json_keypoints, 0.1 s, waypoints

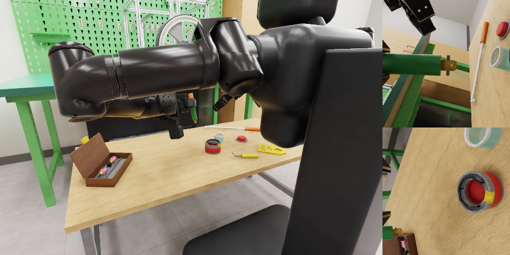R 421 -20 -99, 38 58 -72, -77 63 11, 43. L 432 110 -72, 56 -81 -18, 77 59 -25, 23. Camera -348 493 120, 85 -42 -33, -44 -90 0
{"right": {"points": [376.0, -89.8, -11.9, 445.4, -40.4, -102.1, 397.0, -0.5, -95.5]}, "left": {"points": [364.4, 207.2, -50.6, 448.1, 122.6, -77.2, 415.0, 97.4, -66.4]}}

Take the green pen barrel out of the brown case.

{"right": {"points": [374.2, -69.1, 10.1, 442.2, -1.8, -68.8, 386.7, 26.9, -67.4]}, "left": {"points": [371.6, 185.0, -48.2, 444.8, 89.7, -60.4, 420.4, 75.0, -59.1]}}
